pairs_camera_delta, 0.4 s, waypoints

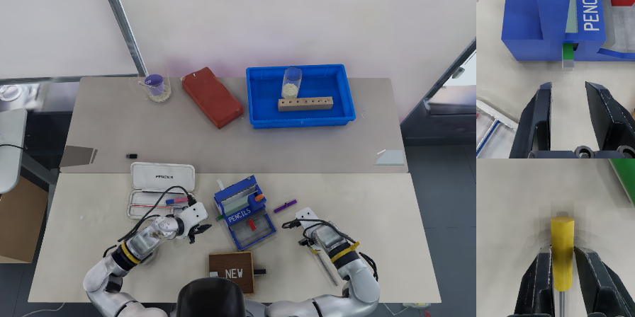R 221 254 1008, -2 34 94, 88 -43 18, 16. L -90 184 980, 63 1 78, 46 81 -38, 26. Camera 1039, 0 -42 -91

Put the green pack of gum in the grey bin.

R: position x=+0 y=+0 z=+0 rotation rx=+0.1 ry=+0.1 rz=+0.3 grip=-16 | L: position x=+1 y=+0 z=-2 rotation rx=+0.1 ry=+0.3 rz=+0.3 grip=-1
